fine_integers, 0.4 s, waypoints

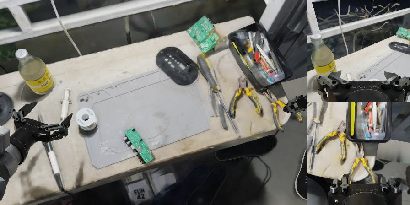R 497 -343 75, 16 8 -98, 49 -87 0, 57. L 418 320 164, 79 -22 -58, -27 -96 1, 101. Camera 121 43 965, 38 2 -93, 6 -100 0
49704,-34307,7501,-29860,-7898,-2702,5662,41823,32002,16369,26587,-3571,13730,10100

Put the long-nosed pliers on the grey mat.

52597,-32354,3840,-29727,-8214,-2606,6627,41823,32002,16369,26587,-3572,13730,10100
